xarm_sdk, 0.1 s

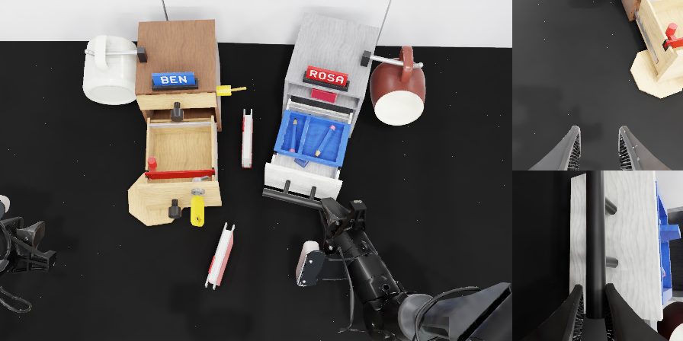R 317 -136 51, 87 29 -40, 45 -14 88, 13. L 249 292 183, 63 -14 -76, -22 -98 -1, 26. Camera 22 -14 884, 40 -1 -92, -2 -100 0
right.set_servo_cartesian([316.7, -135.6, 50.7, 114.5, -14.5, 102.2])
right.set_gripper_position(110)
left.set_servo_cartesian([248.6, 292.1, 183.2, -179.4, -40.2, -13.1])
left.set_gripper_position(221)

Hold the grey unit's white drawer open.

right.set_servo_cartesian([306.0, -134.8, 49.8, 115.0, -14.8, 102.5])
right.set_gripper_position(0)
left.set_servo_cartesian([248.7, 292.1, 183.1, -179.3, -40.2, -13.1])
left.set_gripper_position(225)
